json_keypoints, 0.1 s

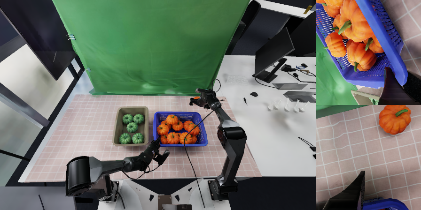R 509 -267 127, 41 -4 -91, -22 -97 -6, 97. L 225 43 92, 66 -28 -70, -52 50 -69, 18. Camera -68 57 852, 62 -3 -78, -1 -100 3
{"right": {"points": [460.4, -262.6, 236.1, 521.9, -210.1, 129.8, 496.4, -324.1, 123.2]}, "left": {"points": [146.1, 76.7, 175.8, 215.3, 52.4, 78.9, 235.2, 33.2, 105.6]}}

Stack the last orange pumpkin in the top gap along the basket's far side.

{"right": {"points": [483.9, -277.6, 225.0, 546.3, -223.6, 119.8, 524.8, -339.4, 113.7]}, "left": {"points": [146.0, 76.7, 175.8, 216.4, 51.2, 80.5, 233.7, 34.5, 103.6]}}
